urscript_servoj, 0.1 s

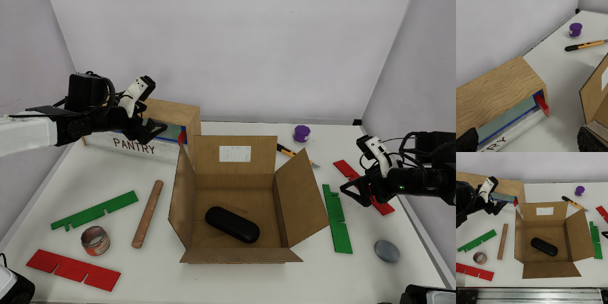R joints -5 61 41 -30 -29 -29, 291 -338 166, 60 44 -67, -58 81 2, 95. L joints -21 89 66 -4 18 19, 422 184 246, 69 -58 -43, -70 -70 -17, 91. Camera -183 -18 678, 74 0 -67, 2 -100 2
servoj([-0.0857, 1.0619, 0.7217, -0.5245, -0.5132, -0.5002]) # right
rq_move(0) # right
servoj([-0.3646, 1.5461, 1.1490, -0.0784, 0.3073, 0.3402]) # left
rq_move(11) # left

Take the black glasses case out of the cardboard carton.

servoj([-0.1064, 1.0326, 0.8070, -0.7058, -0.6686, -0.6790]) # right
servoj([-0.4351, 1.6215, 1.3118, -0.2146, 0.3631, 0.4563]) # left
rq_move(12) # left
